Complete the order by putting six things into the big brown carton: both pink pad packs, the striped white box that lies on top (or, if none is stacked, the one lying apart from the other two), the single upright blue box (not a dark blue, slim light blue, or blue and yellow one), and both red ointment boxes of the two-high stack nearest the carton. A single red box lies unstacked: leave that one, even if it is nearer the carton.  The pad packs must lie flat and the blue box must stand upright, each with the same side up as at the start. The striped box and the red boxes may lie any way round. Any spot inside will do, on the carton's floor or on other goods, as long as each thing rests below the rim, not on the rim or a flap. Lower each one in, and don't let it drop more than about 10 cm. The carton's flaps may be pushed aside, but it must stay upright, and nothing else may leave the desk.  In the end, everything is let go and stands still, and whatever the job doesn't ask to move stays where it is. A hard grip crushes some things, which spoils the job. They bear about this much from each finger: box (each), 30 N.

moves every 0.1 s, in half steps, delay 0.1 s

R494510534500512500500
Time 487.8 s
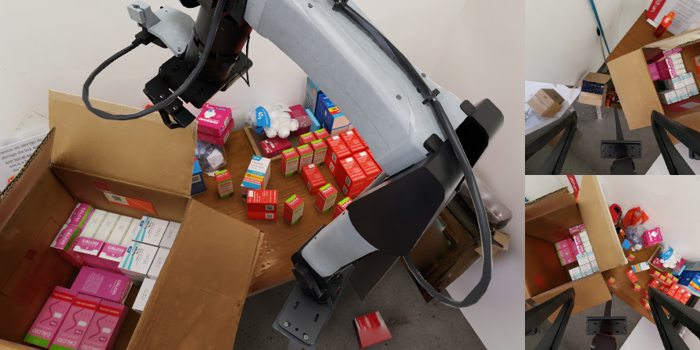C555 R471587343459588524554502584098 L398587228462590523551500586098

R485518569498526499500
R479540610496542501500
R481552634496556501500
R488566638496564501500
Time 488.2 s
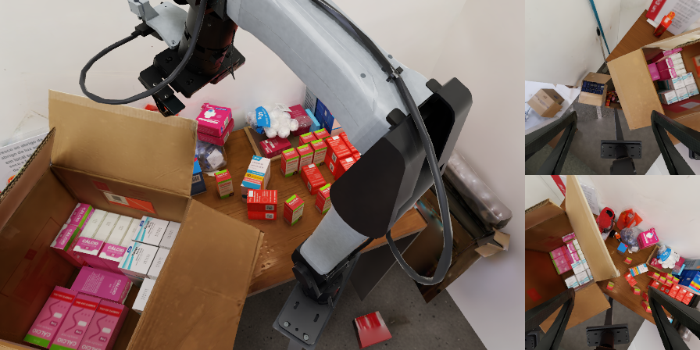C555 R466591355461588528564503577098 L398587228462590523551500586098

R494582634494568498500
R499598625494570498500
R506608619494572500500
R508614612494572500500
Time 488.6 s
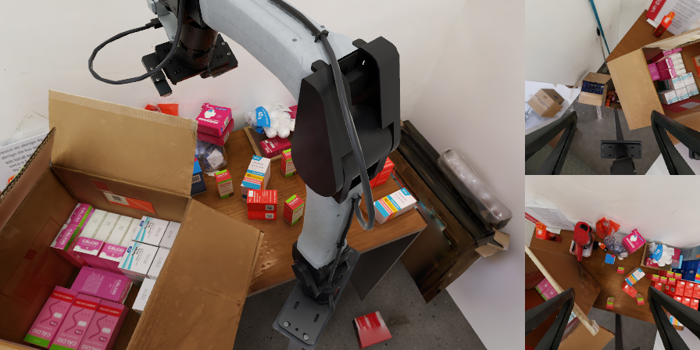C555 R462605377471588538584505553098 L398587228462590523551500586098

R512618609496574501500
R507624603496574499500
R507628598498574499500
R504632593500574500500
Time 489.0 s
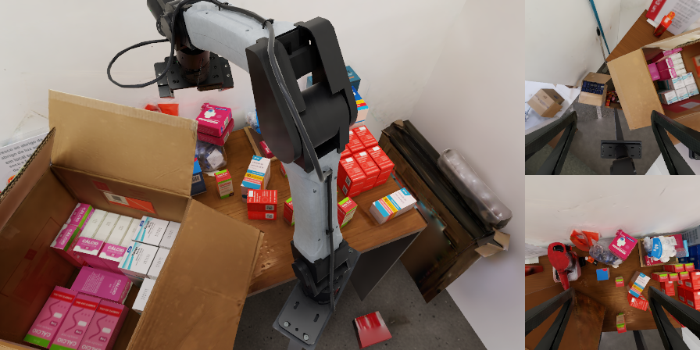C555 R460626395484589543597506522098 L398587228462590523551500586098

R502626594504574501500
R498612593508572503500
R493598595513570505500
R494576581515556505500
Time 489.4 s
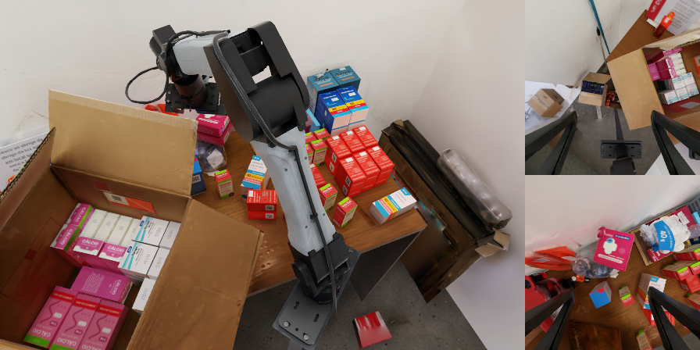C555 R459654408503590543599504486098 L398587228462590523551500586098

R496562569513544505500
R501538551512528502500
R501522545512520502500
R504504536512512502500
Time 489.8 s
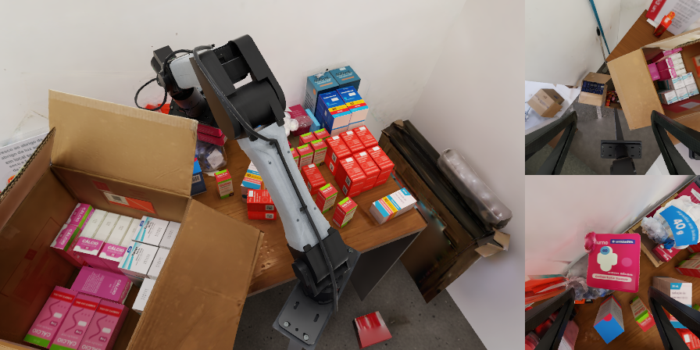C555 R458666413509590543596505471098 L398587228462590523551500586098

R505492532510510502500
R508488526508508501500
R506488524509506499500
R506488524507506498500
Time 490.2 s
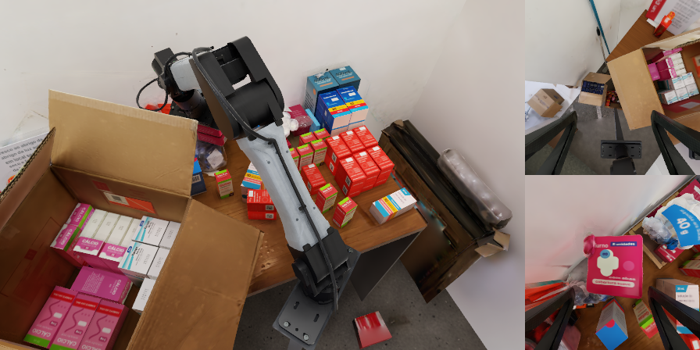C555 R458666415508589545595506470098 L398587228462590523551500586098

R504490523507506498500
R504492518506506500500
R505498508
R503500503
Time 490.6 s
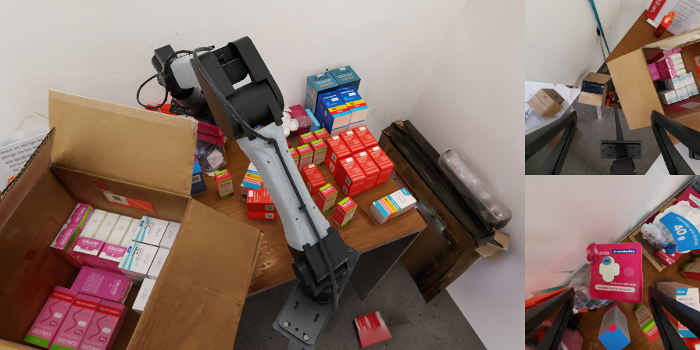C555 R458665417509588547594507468098 L398587228462590523551500586098

hold
hold
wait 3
R504518508501500498500
R508538513
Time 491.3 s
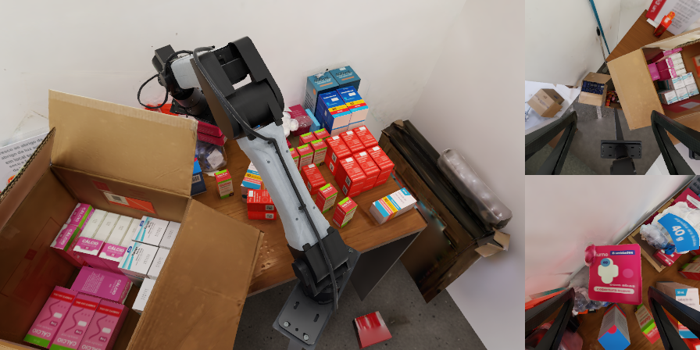C555 R458665418510587548594508467098 L398587228462590523551500586098

R513554516498500495500
R517560512496500492500
R513550511498498493500
R507536511500498494500
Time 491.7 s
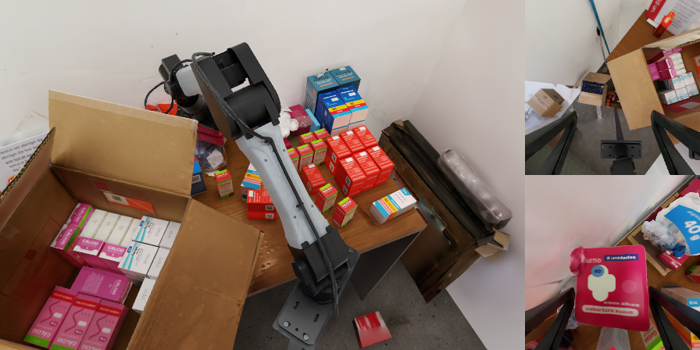C555 R461675420512588547593506465098 L398587228462590523551500586098

R504516508
R502502507
R501496504
R499494504
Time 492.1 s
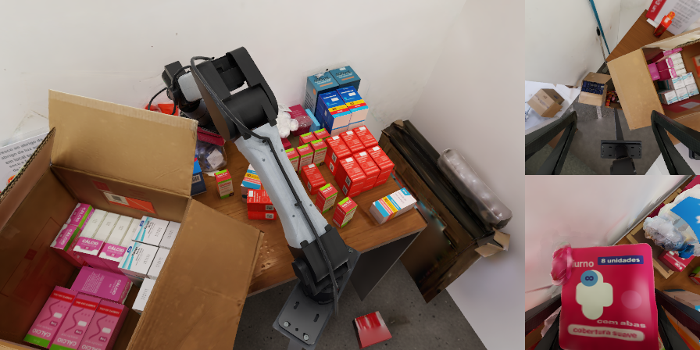C555 R461678421514587547593505464098 L398587228462590523551500586098

hold
R500498500501496498495
R500498500501496498495
R500500500500498500492
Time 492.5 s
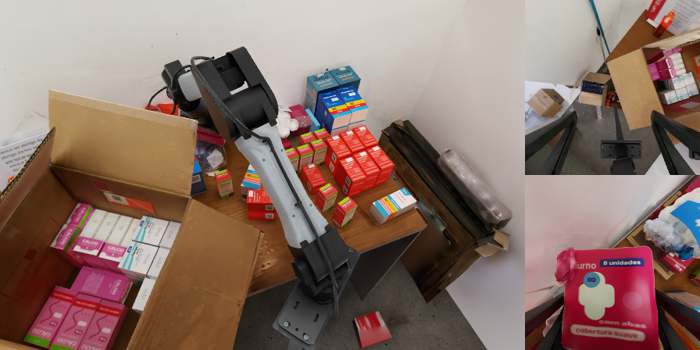C555 R461677421513587548594505465094 L398587228462590523551500586098

R501500496498498499492
R501500498498500499492
R501500498498500499492
R501500498500500500492
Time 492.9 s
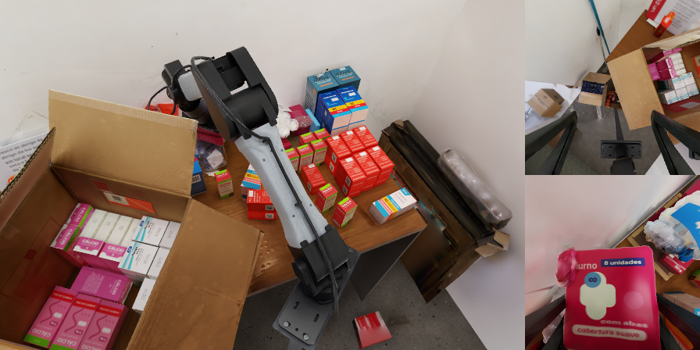C555 R461677421513587548594504466085 L398587228462590523551500586098

R501500498500500500492
R501500498500500500495
R501500498500500500495
R501500498500500500506
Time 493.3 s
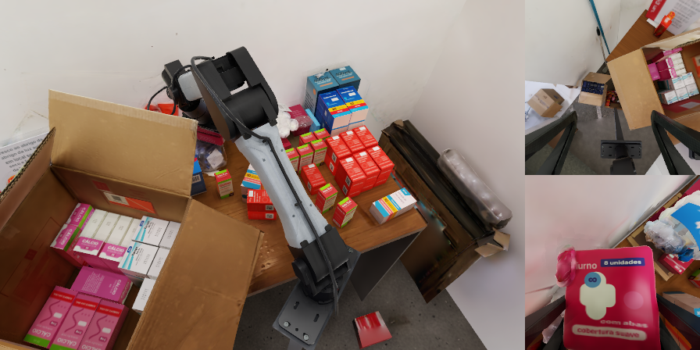C555 R461677421513587548594504466083 L398587228462590523551500586098

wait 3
R496482499501500503500
R493464502502500505500
R496426499502498505500
R498388493504498508500
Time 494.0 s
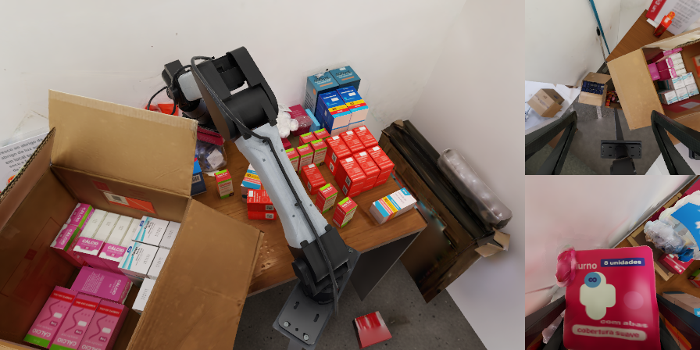C555 R461677421514587547594503466083 L398587228462590523551500586098

R507350475507490509500
R517328459512482513500
R538348424507474509500
R551378401504468508500
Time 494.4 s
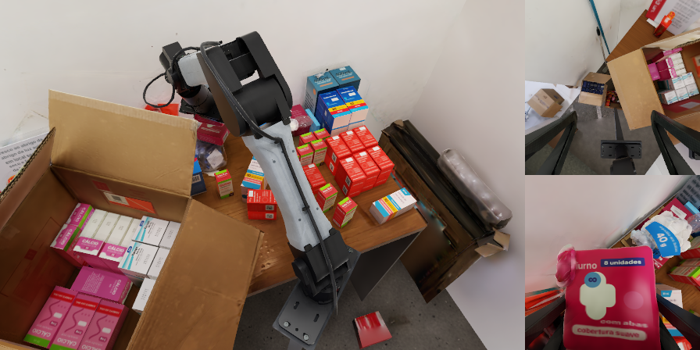C555 R466656413510587549596505472083 L398587228462590523551500586098

R557404389501464504500
R557414384499460504500
R554414386501458504500
R552412385501458504500
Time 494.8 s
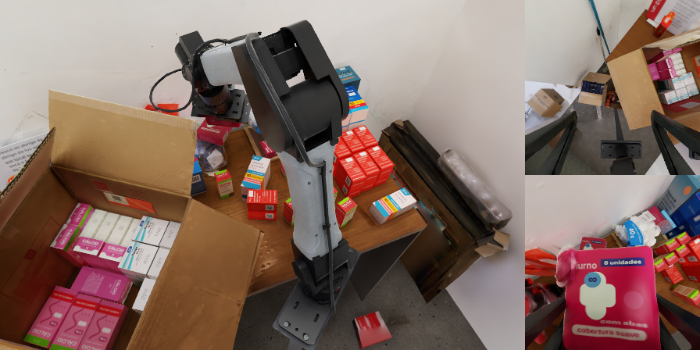C555 R477644397503587549599505486083 L398587228462590523551500586098

R554416381499458504500
R555422379499456504500
R551426378499456504500
R543428375499454504500
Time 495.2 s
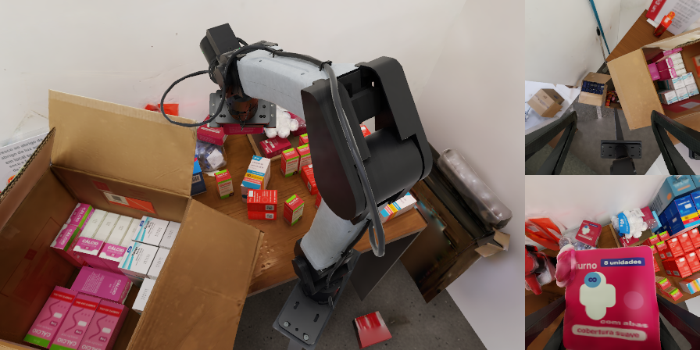C555 R489631377495588548600504504083 L398587228462590523551500586098

R524434368501452504500
R508440362500450506500
R476456361500450506500
R450466363500452506500
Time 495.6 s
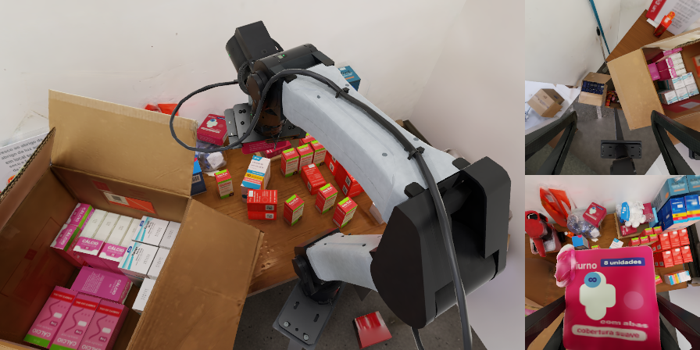C555 R495618352484588545596503528083 L398587228462590523551500586098

R426496377493458502500
R419514396490472498500
R409520410492484497500
R406518413496490499500
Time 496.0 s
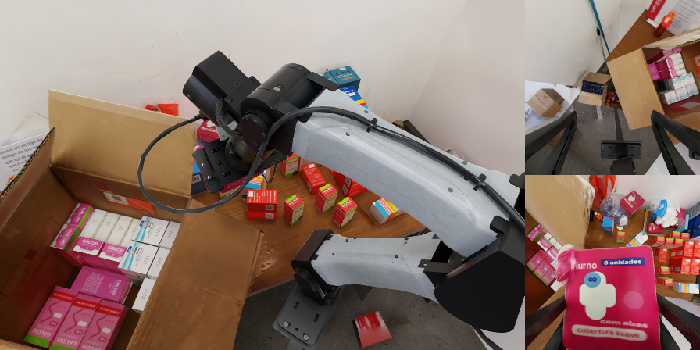C555 R480617332473589536583503555083 L398587228462590523551500586098

R397514416499494502500
R387506418504496508500
R378496420503494514500
R376492419503492514500
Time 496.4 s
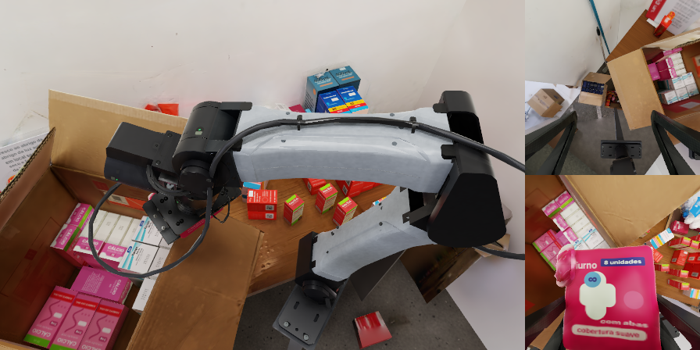C555 R465623318473591532576500565084 L398587228462590523551500586098

R376500419502490511500
R374506418502486511500
R374524426501482509500
R373536433501476509500
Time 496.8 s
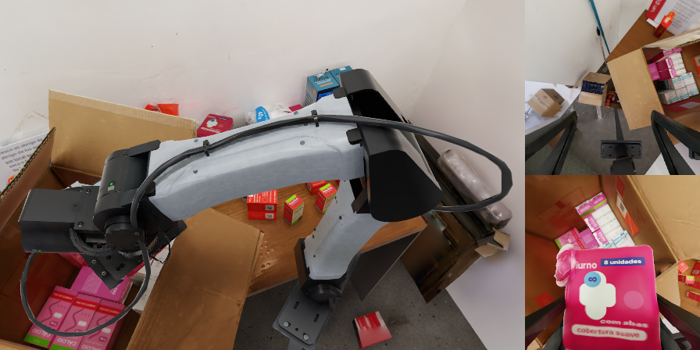C555 R441628302466589529568501574084 L398587228462590523551500586098

R379558445502472507500
R385572454502466505500
R395590466502462501500
R403600473500458500500
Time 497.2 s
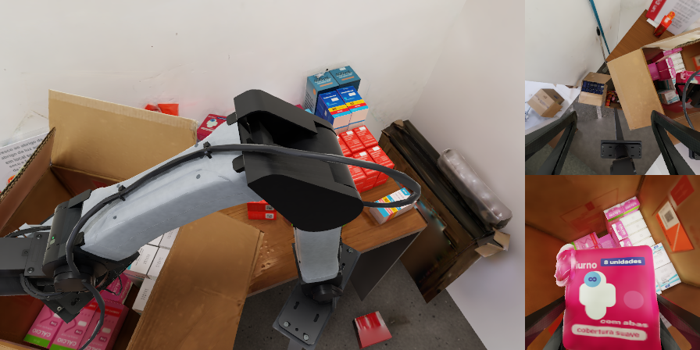C555 R424640297460588527559503581084 L398587228462590523551500586098

R410608484498456499500
R417614495499456497500
R428614499499460496500
R432606494499460497500
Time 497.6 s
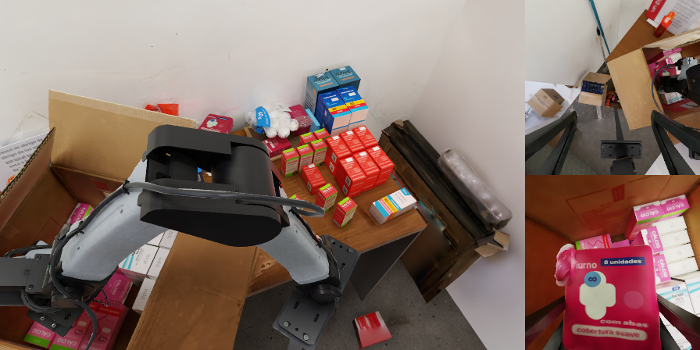C555 R408663296455587519541501591084 L398587228462590523551500586098

R440580489497466501500
R449564488495472502500
R462548488495480502500
R468544488495486502500
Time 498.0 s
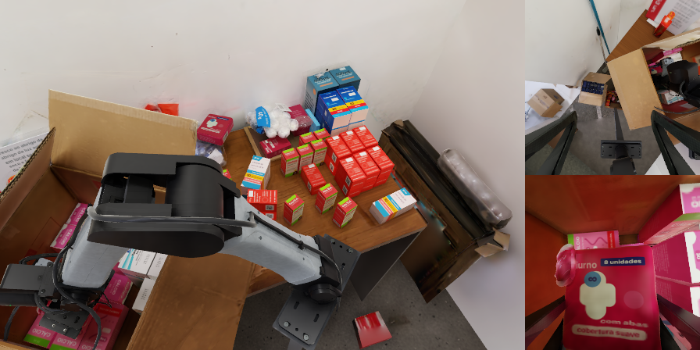C555 R402676297454588514530500595084 L398587228462590523551500586098

R474542489495490502500
R476542489494492504500
R480544491494492504500
R483544489495494502500
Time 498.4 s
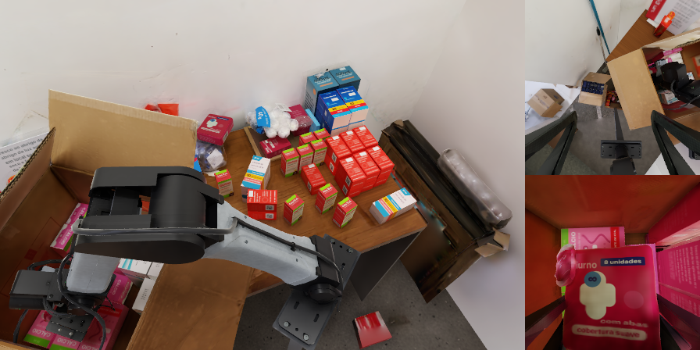C555 R400686296453587513526500597084 L398587228462590523551500586098

R487540489494496500500
R487534489493496502500
R481516489494496504500
R483504489494496504500
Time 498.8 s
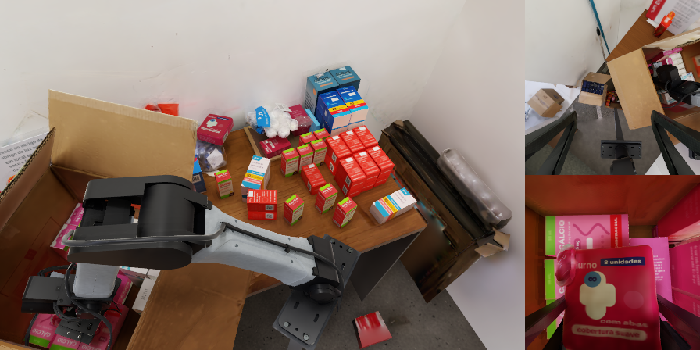C555 R400692296454588512526500597084 L398587228462590523551500586098

R484502490494496504500
R486502491495498502500
R489502490495498502500
R489500490493498502500
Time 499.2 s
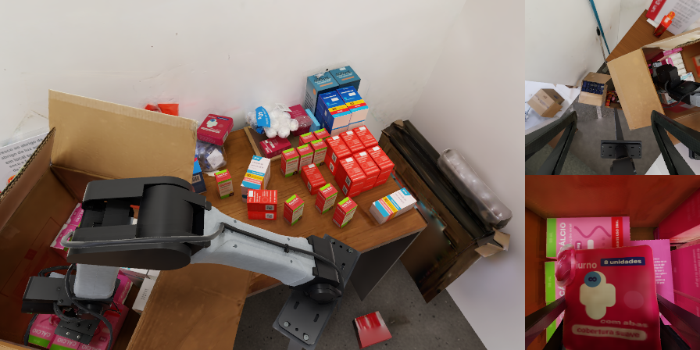C555 R400692296453588512525500597084 L398587227462590523551500586098

R491500490495498502500
R492500493
R495500496
hold
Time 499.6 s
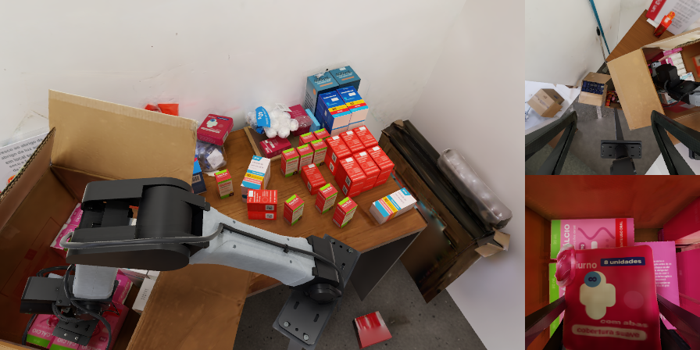C555 R399692295453587510524502597084 L398587227462590523551500586098

hold
hold
hold
R503490503500502500515
R507480505500502500515
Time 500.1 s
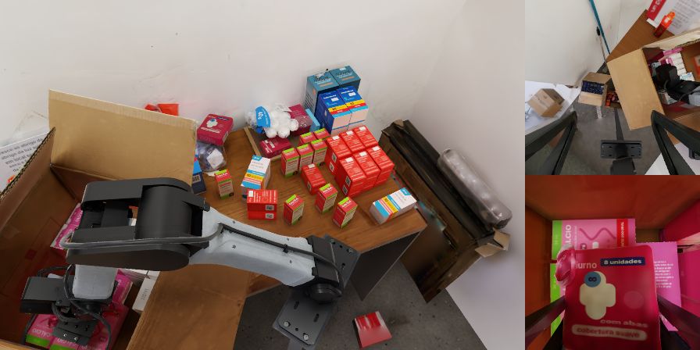C555 R399692295452587510524503597086 L398587227462590523551500586098

R507480505500502500509
R507480505
R516446504
R523410502
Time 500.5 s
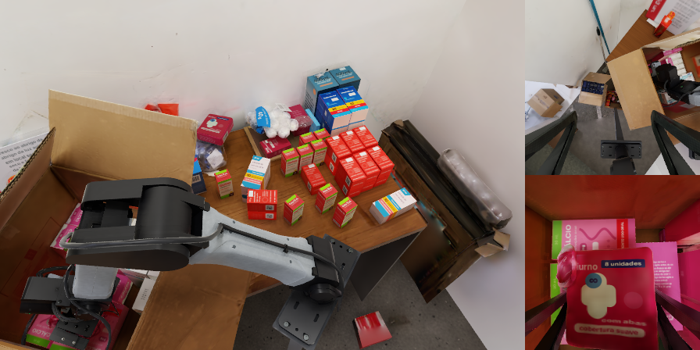C555 R399692295453588510524502597098 L398587227462590523551500586098

R535364504499510502500
R538334505499516504500
R563338519499526504500
R585356531501532504500
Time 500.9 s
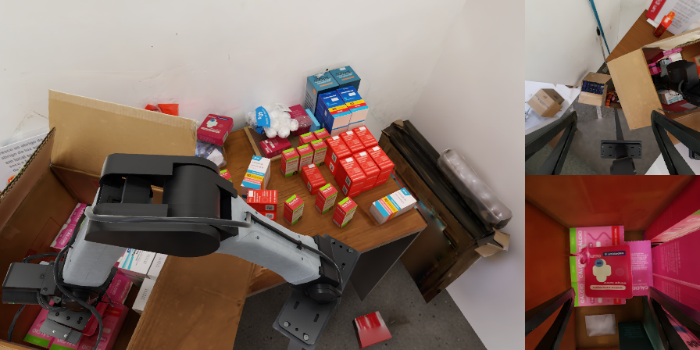C555 R404674296456589510528503596098 L398587227462590523551500586098

R602374541503536503500
R606380547503538503500
R608380554502538505500
R607380556504540506500
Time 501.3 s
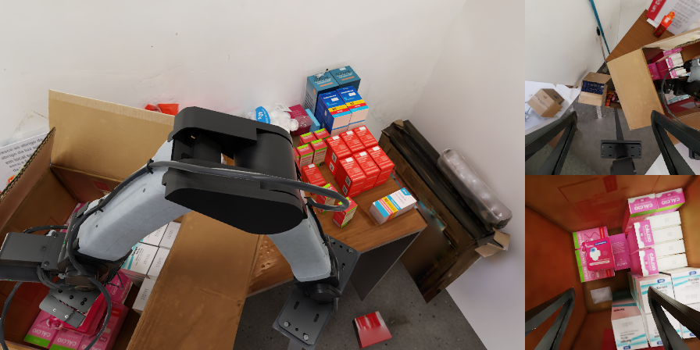C555 R420650301458589516543504590098 L398587227462590523551500586098

R615392559504542506500
R620404561504542506500
R632426569503544503500
R637442573503546503500
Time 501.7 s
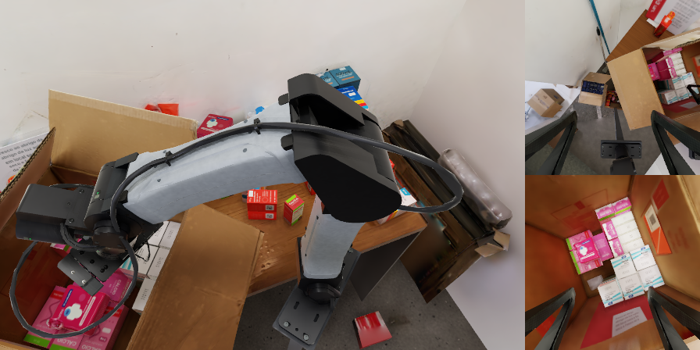C555 R435634308459589522557506582098 L398587227462590523551500586098

R643468575503546503500
R645488574502544501500
R647514575503540499500
R646530572501536496500
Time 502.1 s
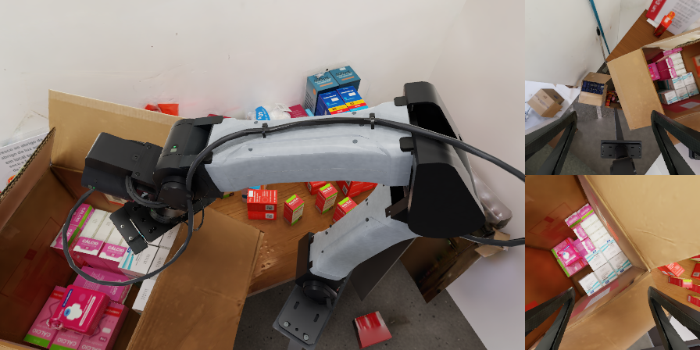C555 R457626320463588531575509566098 L398587227462590523551500586098

R643544569501534496500
R635548566501530496500
R623554566499526496500
R610556568498522495500
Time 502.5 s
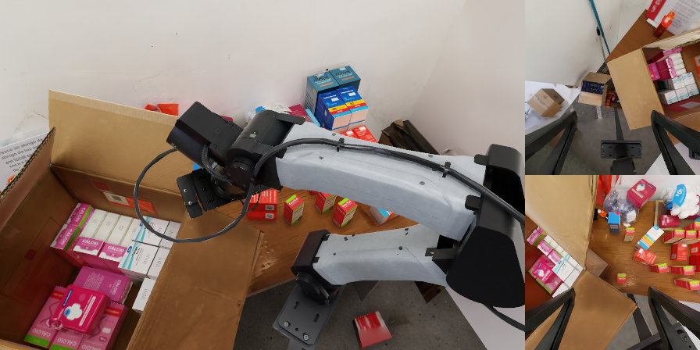C555 R482631337472586542591510540098 L398587227462590523551500586098

R589574577493522491500
R574588582487522489500
R538582601488524491500
R510570612491526497500
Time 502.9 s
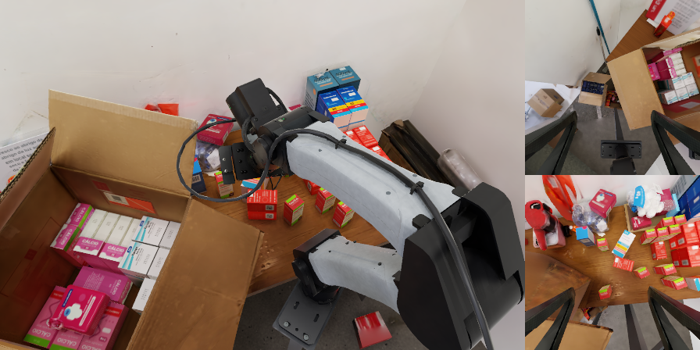C555 R493638354481586547597510522098 L398587227462590523551500586098

R476558613494528500500
R456538622501532503500
R443536622503536503500
R442540617503540499500
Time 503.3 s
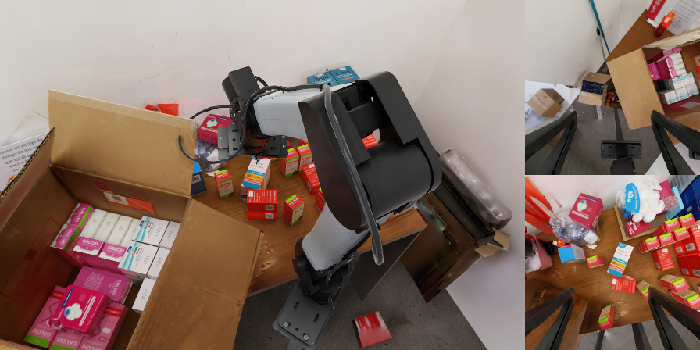C555 R487651378488589545599510506098 L398587227462590523551500586098

R437538615504540499500
R435536619506540500500
R437534620506542500500
R435536619507542498500
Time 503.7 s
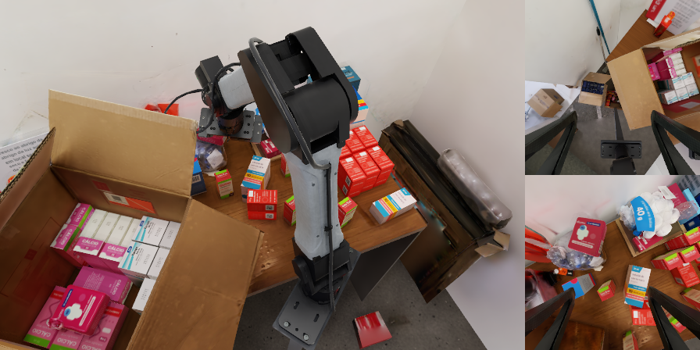C555 R476659396494589546599511491098 L398587227462590523551500586098

R443534605505540498500
R449532594503536497500
R464536570504530495500
R472544554506524496500
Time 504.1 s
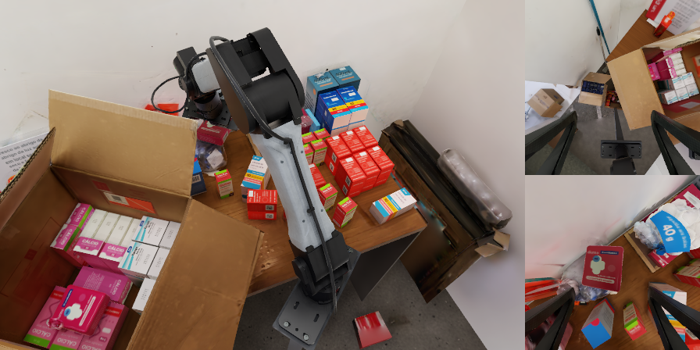C555 R465666415502588547596512474098 L398587227462590523551500586098

R487544523504516495500
R497540508502510494500
R502520501502508494500
R499502502504506495500
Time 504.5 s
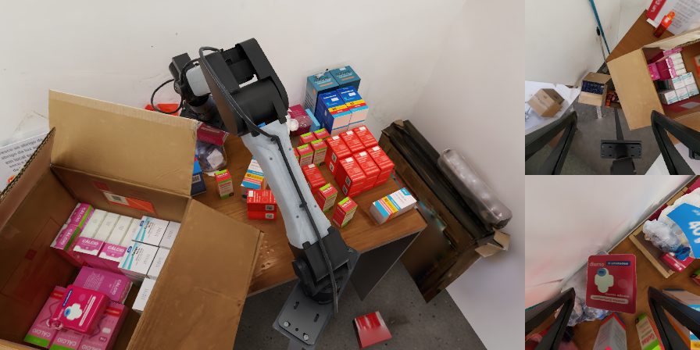C555 R462674420505588547594512467098 L398587227462590523551500586098

R500494500504504495500
R501496498505502493500
R501498496503502492500
R501498496503502492500
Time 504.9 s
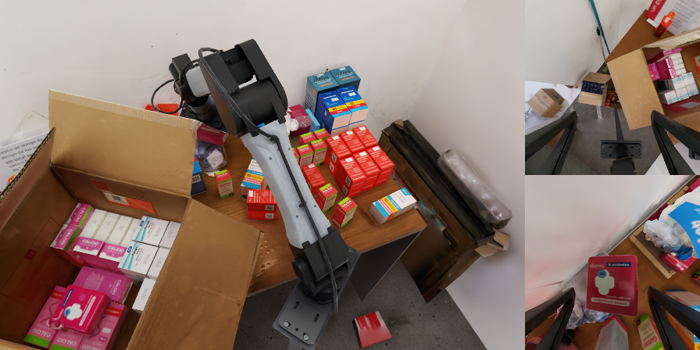C555 R462674421505588547593513466098 L398587227462590523551500586098

hold
hold
R504500499
hold
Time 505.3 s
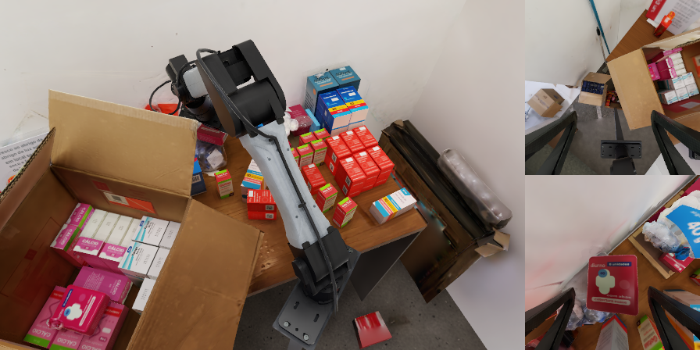C555 R462673420507587548593511466098 L398587227462590523551500586098

hold
hold
hold
R498522499
R496542501
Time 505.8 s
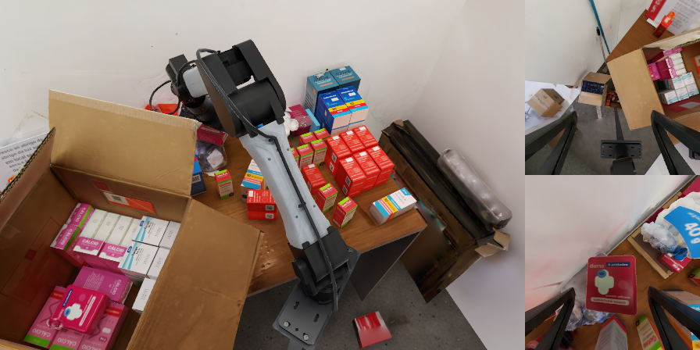C555 R462673420508587548593510466098 L398587227462590523551500586098

R496558501
R494562500
R494552498
R494542498
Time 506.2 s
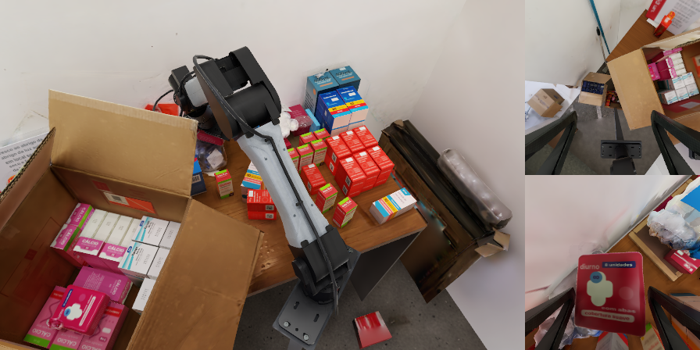C555 R462683421509588548593510466098 L398587227462590523551500586098

R496522499
R496508501
R496500501
R495500502
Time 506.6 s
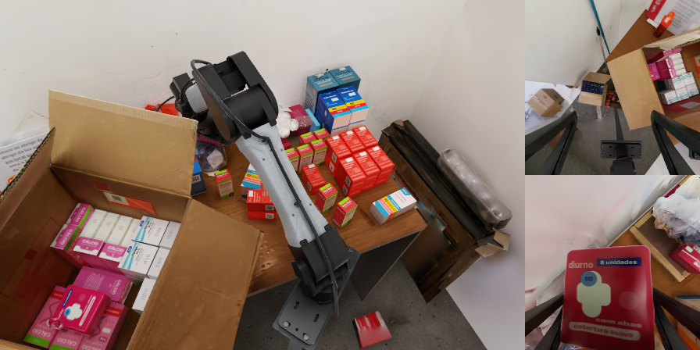C555 R462686420509588547593509466098 L398587227462590523551500586098

R496500501
hold
hold
hold
hold
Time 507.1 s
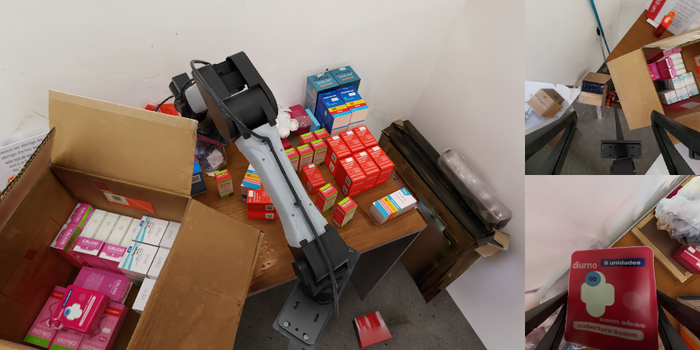C555 R461686421508587548593510466098 L398587227462590523551500586098

R503502497
R503502497
R503502497
R503504497
R503504497498498499495
R503502497498498499495
R503504497498498499492
R503502497498500499492
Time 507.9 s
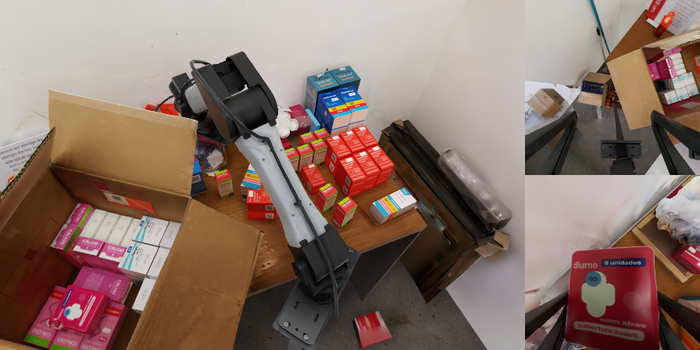C555 R461686421508587548593510466092 L398587227462590523551500586098

R503500499498500499492
R500500500498500499492
R500500500498500499492
R500500500500500500492
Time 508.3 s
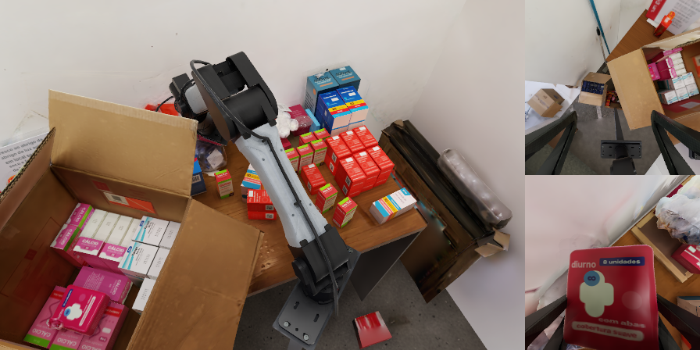C555 R461686421508587548593510466082 L398587227462590523551500586098

R500500500500500500492
R500500500500500500495
R500500500500500500506
hold
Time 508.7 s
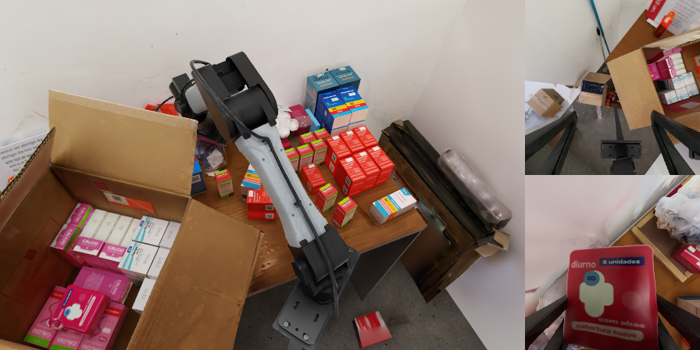C555 R461686421508587548593510466082 L398587227462590523551500586098

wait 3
R498480506501500503500
R495462509503500503500
R494422506505500504500
R494380506507500505500
R499336497510496508500
R497298497515494512500
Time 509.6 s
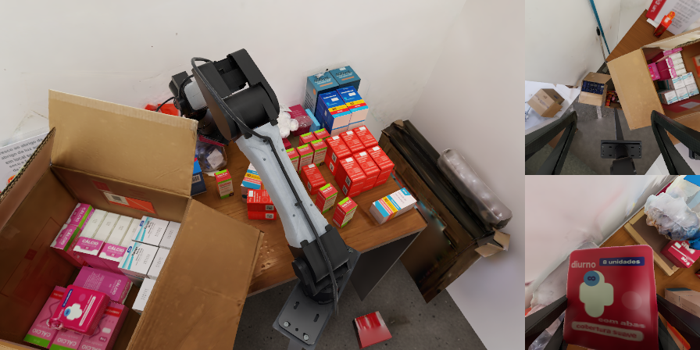C555 R463682417511589543594505465082 L398587227462590523551500586098

R515302465517482512500
R532334435515474512500
R551376401508466507500
R560400392503462503500
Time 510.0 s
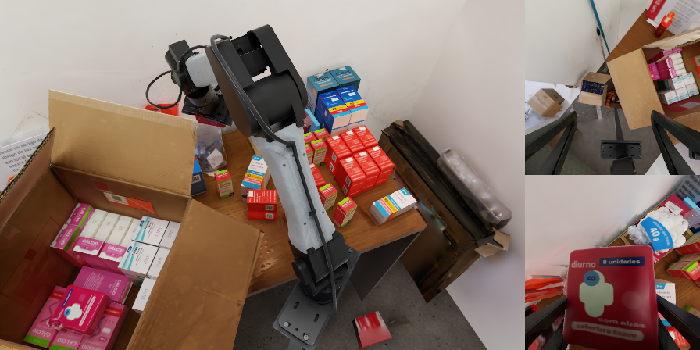C555 R467657409505588548596510473082 L398587227462590523551500586098

R566406390503458503500
R565404392505458504500
R564404387505456504500
R564410383503456503500
